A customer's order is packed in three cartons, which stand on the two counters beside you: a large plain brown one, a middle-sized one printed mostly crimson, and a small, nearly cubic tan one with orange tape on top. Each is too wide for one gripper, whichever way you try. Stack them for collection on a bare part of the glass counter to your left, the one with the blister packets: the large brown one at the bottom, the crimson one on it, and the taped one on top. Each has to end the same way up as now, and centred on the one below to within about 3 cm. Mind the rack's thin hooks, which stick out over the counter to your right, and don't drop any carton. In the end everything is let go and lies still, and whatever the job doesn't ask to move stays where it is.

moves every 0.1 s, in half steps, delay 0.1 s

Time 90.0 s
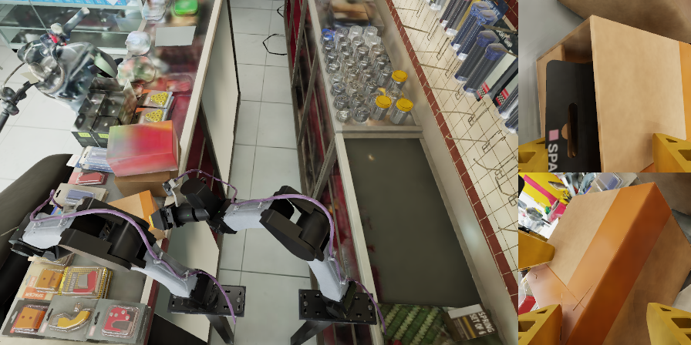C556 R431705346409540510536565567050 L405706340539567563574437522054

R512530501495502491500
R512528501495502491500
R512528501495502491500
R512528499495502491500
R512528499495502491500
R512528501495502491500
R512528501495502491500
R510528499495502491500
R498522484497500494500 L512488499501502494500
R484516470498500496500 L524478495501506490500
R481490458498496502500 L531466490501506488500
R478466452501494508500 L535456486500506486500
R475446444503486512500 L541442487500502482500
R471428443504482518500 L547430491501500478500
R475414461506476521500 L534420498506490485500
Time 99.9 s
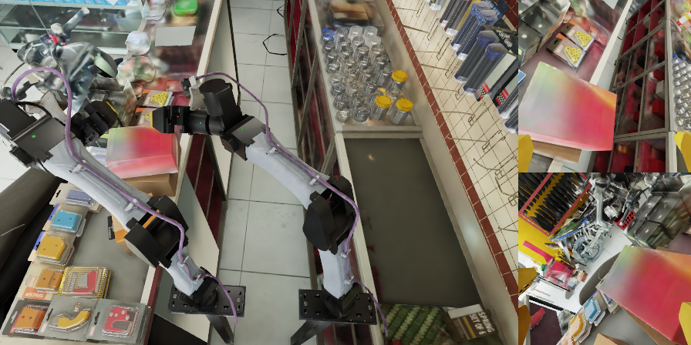C556 R445644385412528537546564561092 L409637374511551586579443524093

R498498502 L502484500
R498498500 L502484500
L502484500
L502486500
L502486500
L502488500
L502490500
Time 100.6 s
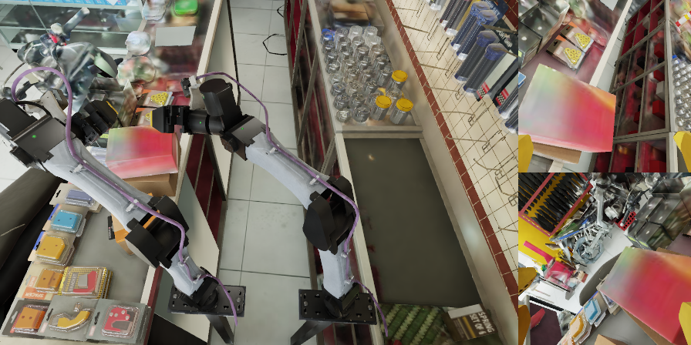C556 R445644385411527538546564561092 L409636374510550586579444523093

L502492500
L502492500
L502492500
R494518483502498498495 L498516480494498501492
R488534465502498496495 L496540462488494501492
R484552449501496494500 L496562448482492500500
R483564440501496492493 L498582444477494497490
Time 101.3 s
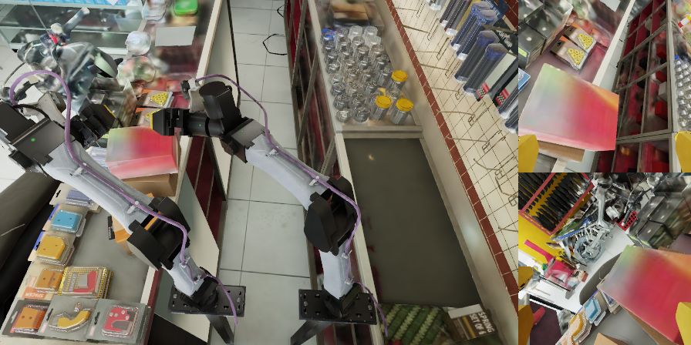C556 R444646383411527536545564563088 L408638371508551586579444525085

R485568443501498492493 L492592447473494497490
R491566453503502492500 L490598447471496495495
R491566457503504492492 L494604446469498493489
R491568457503504492492 L496602446469500492489
R493566459503504492500 L500600446469500490494
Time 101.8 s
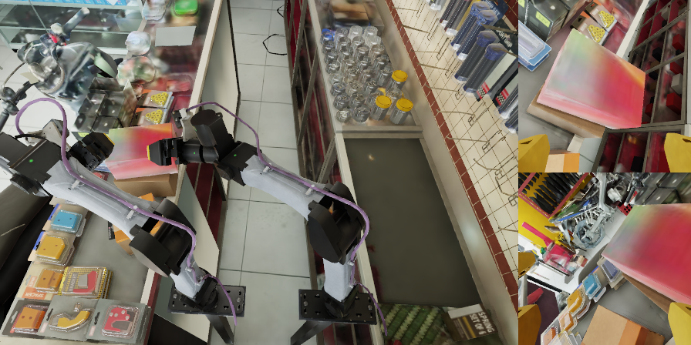C556 R440660369411533530545562565075 L406653361507560580577446534065

R493568459503504490495 L502600445468502488492
R493568459503504490495 L502606443470504485492
R493568459503504488500 L502606443470504483495
R495574458503504488500 L502610443471506479500
R495578458502504486500 L504614443471506477500
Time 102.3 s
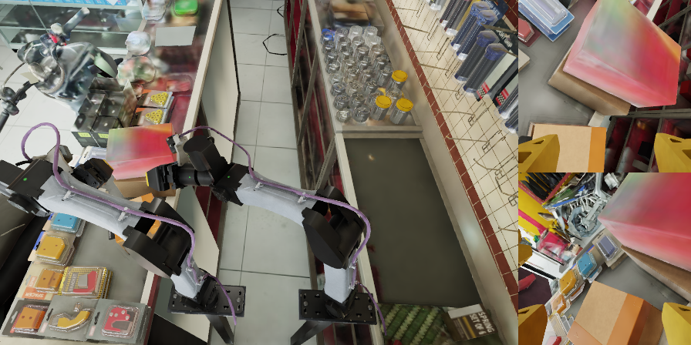C556 R437673359412538528546559566070 L404666352508568573576449540057

R498578462502504486500 L504616445471506473500
R496582462502504484500 L508614445473506473500
R496588464502504482500 L510608445477508472500
R496598466502504480500 L514602444479508472500
R499614470501506476500 L518606448480512470500
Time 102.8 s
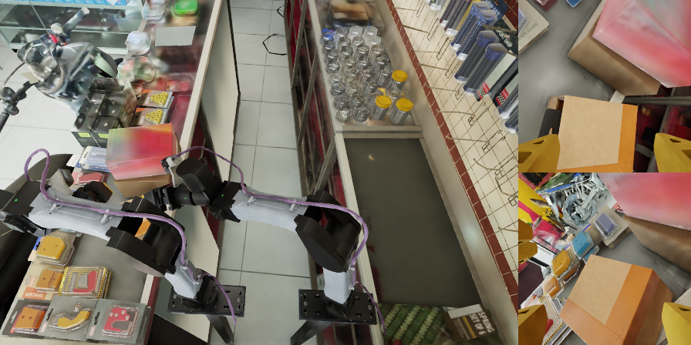C556 R435682350413543526548556568070 L401679344512573567573448543057

R501630474503508471500 L523612451484516468500
R503648475502508468500 L527616453486518463500
R506636485500508468500 L530596460486516467500
R507632493499510474500 L536586478489512475500
R506624499498510480500 L541578493490510483500
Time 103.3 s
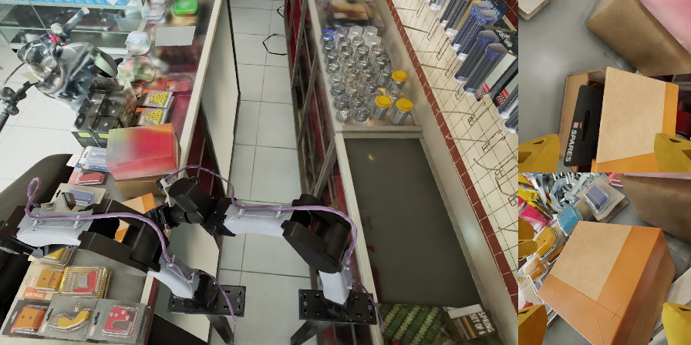C556 R433695344418550527552549570070 L399696337523574563571443541057

R508608501498508482500 L536564498490508485500
R508610497496508482500 L530560501493506489500
R507602495496508486500 L531554505493508489500
R507600495496508486500 L537558504492506487500
R511594495494508485500 L532544502492506487500
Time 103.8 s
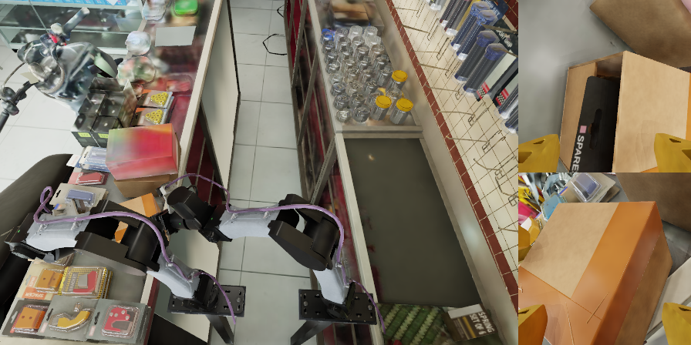C556 R431704344419551528554548570070 L402704338524574563572443540057

R516580498494508485500 L528534499492504485500
R520570498494508485500 L526524495492502485500
R520562498494506485500 L528520495492502483500
R520556500494506487500 L528518495492502483500
R520552500494506487500 L528516495492502483500
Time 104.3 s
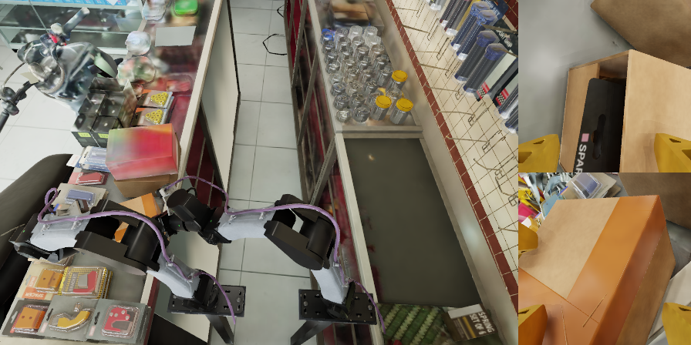C556 R430704344418550528553548570070 L402705338523574563573444540057

R520546500494506487500 L527514493492502483500
R518540500495506489500 L527512493494502483500
R518534502495506489500 L527512493494502483500
R518534502495506489500 L528512495494502483500
R518536502495506489500 L528512495494502483500
R518536500495506489500 L530512495494502483500
R518534500495506489500 L530512495494502483500
R518536500495506489500 L530512497494502483500
R518536500495506489500 L530512497494502483500
R518534500495506489500 L530512495494502483500
R518534500495506489500 L528512495494502483500
R518534500495506489500 L530512495494502483500
R518534502495506489500 L530512495494502483500
R518534502495506489500 L530512495494502483500
R518534500495506489500 L530512497494502483500
R518534500495506489500 L530512497494502483500
R518534500495506489500 L528498495495502489500
R518534500495506489500 L528484495495502494500
R518534500495506489500 L528486495495502493500
R518534500495506489500 L528488495495502493500
R518534502495506489500 L528506495494502485500
R518532500495504491500 L530518495494502481500
R516532500497504490500 L530520495494502479500
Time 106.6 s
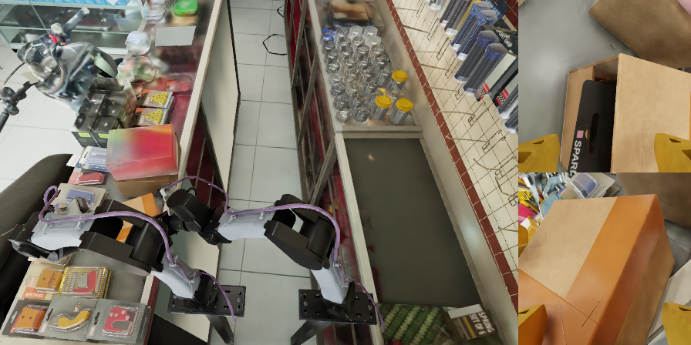C556 R431705344418550528554548569070 L402702339521574563574446539057

R516532498497504490500 L530526495491502477500
R514530498497502490500 L530530497491502475500
R514530498499502490500 L530532495491502475500
R514530498499502490500 L530530495491502475500
R514530498499502490500 L530528495491502475500
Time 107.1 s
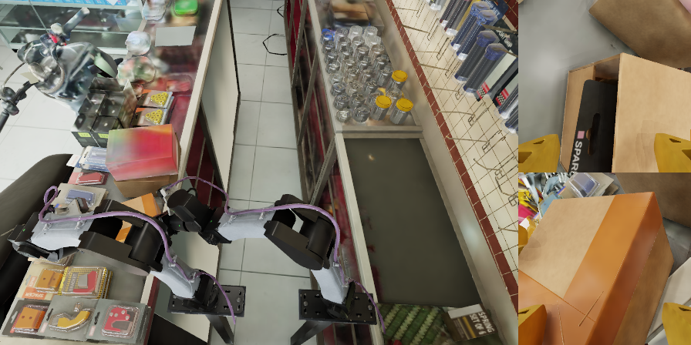C556 R431705344419551529554549568070 L402703338521574563574445539057

R514530500499502490500 L530522495494502479500
R514530500499502490500 L528516495494502481500
R514528498499502490500 L528516495494502481500
R514528498499502490500 L530516495494502481500
R514528498499502490500 L530516495494502481500
R514528498499502490500 L530516495494502481500
R514528498499502490500 L530516497494502481500
R514528500497502490500 L530516497494502481500
R514526498497502490500 L528516495494502481500
R512526499497502490500 L527516493494502481500
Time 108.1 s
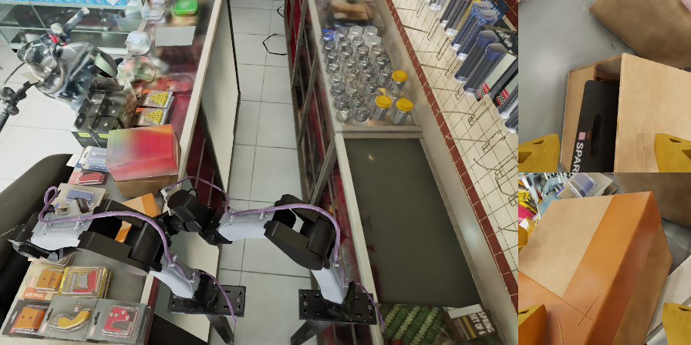C556 R431705344419550529555548568070 L402703338522574563574445539057

R512526497497500490500 L528516495494502481500
R512526497497500490500 L528516495494502481500
R510526497497500490500 L528516495494502481500
R509526495497500490500 L525516493494502481500
R510526497497500490500 L526516495494502481500
R512526497497500490500 L526516495494502483500
R510526497497500490500 L526516495494502483500
R510526497497500490500 L526516495494502483500
R510526497497500490500 L526516495494502483500
R510526497497500490500 L526516495494502483500
R510526497497500490500 L524516495494502483500
R509526495497500490500 L524516495494502483500
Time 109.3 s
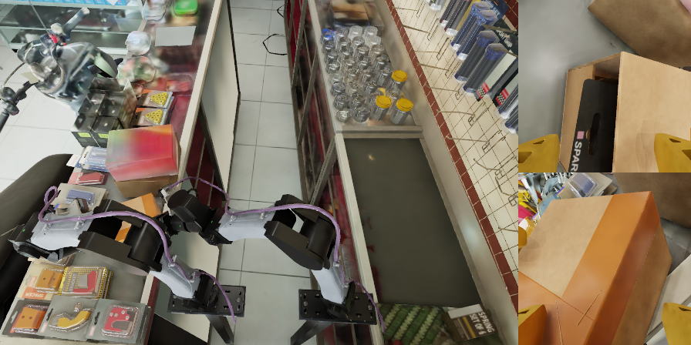C556 R431705344419550529555548568070 L402703338523574563573444539057

R508522497497500492500 L521516494494502485500
R508522497497500492500 L520514496494502487500
R508522497497500492500 L520514496494502487500
R508522497497500492500 L520514496494502487500
R508522497497500492500 L520514496494502487500
R508522497497500492500 L520514496494502487500
R508522497497500492500 L520514496494502487500
R508520497497500492500 L516512496495502489500
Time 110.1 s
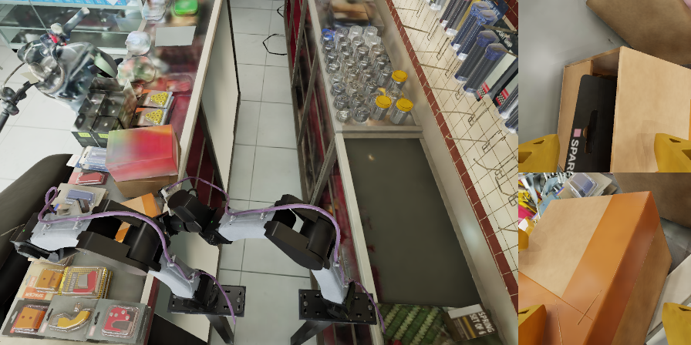C556 R431705344419550529555548568070 L403704338525574562571442540057

R508520497499500492500 L512508497495502493500
R508520497499500492500 L508504497
R508520497497500492500 L506502497
R508520499497500492500 L504504498
R508520499497500492500 L504502498
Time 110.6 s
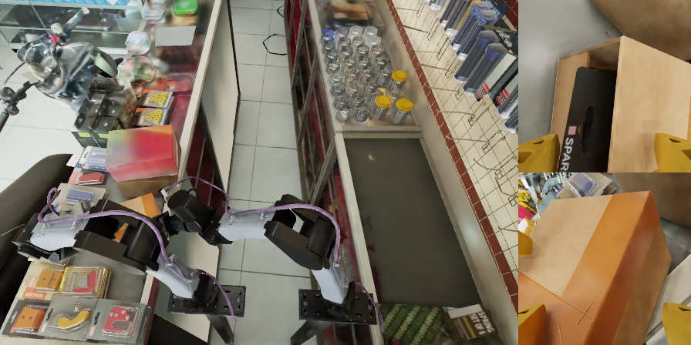C556 R431705344419551529555548568070 L405705338528574562569440540057

R508520497499500494500 L504504498
R507520495499500494500 L504504498
R507520495497500494500 L504502498
R508520497497500494500 L504502498
R508520499497500492500 L502504498
R508520497497500492500 L502504498
R508520497497500494500 L502504498
R495516478495500493500 L530500501497502492500
R483512460491502493500 L557496504496504486500
R483486454494500501500 L566486496498504482500
R480460446495494507500 L561468489498500484500
R470440435496482515500 L561456489500500482500
R460422428495476523500 L568444492501500478500
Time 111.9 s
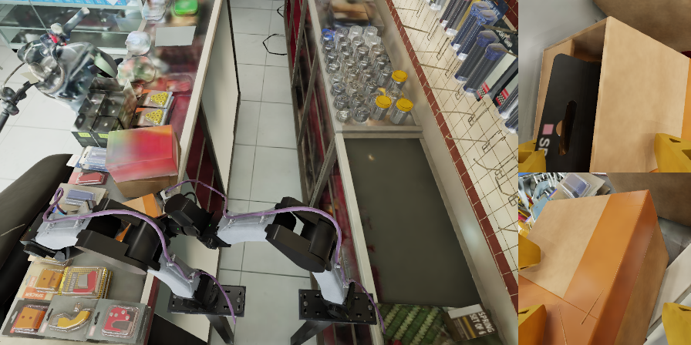C556 R432705342422553534560547565070 L409705338532573561567437539057

R457404441497470529500 L564432497503494475500
R456388453502466532500 L556422500507486477500
R459374462504460536500 L548404500510478481500
R457358461507454540500 L546388501510470483500
R453358461507458541500 L543402505512474483500
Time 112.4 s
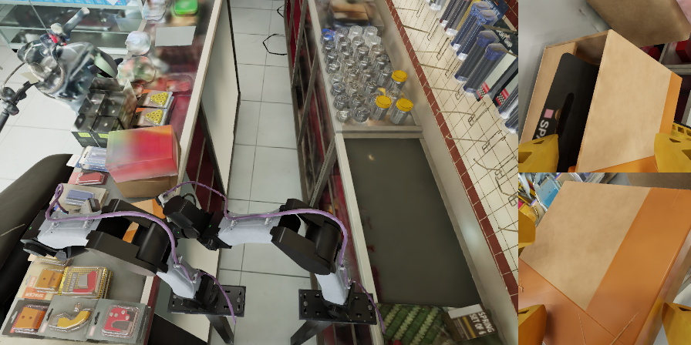C556 R433705338422557527557547567070 L414699337533572561565436542057

R448358464509466543500 L537424508512482483500
R444360466509470545500 L529446509510486483500
R444362472509476545500 L517460508509490487500
R445358480509480547500 L507466509507492495500
R446358482509482547500 L501470508508492499500
